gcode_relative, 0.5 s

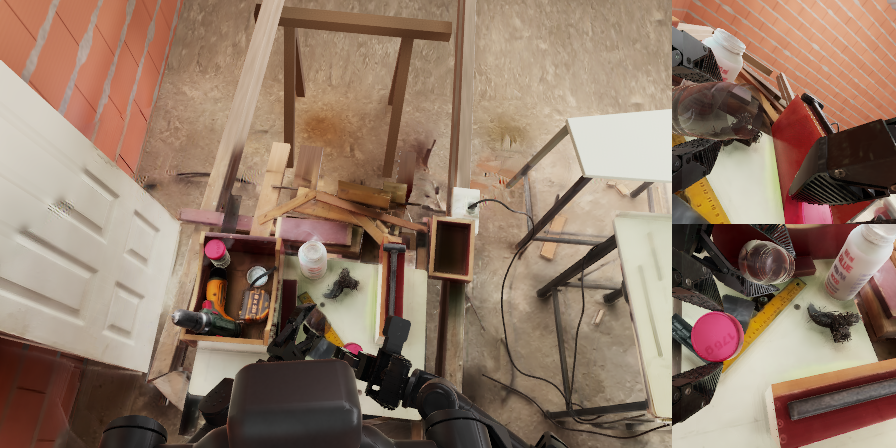R 235 -107 104, 35 28 -89, -24 -89 -38, 55. L 345 -25 93, 80 -55 -25, -52 -41 -75, 49. Camera 60 -44 1348, 39 -2 -92, -2 -100 2

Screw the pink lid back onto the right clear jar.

T1 G91 G1 X42.3 Y47.8 Z40.8 A11.5 B-13.2 C-2.2 S39.6
T2 G91 G1 X0.0 Y0.0 Z0.0 A0.0 B0.0 C0.0 S29.9
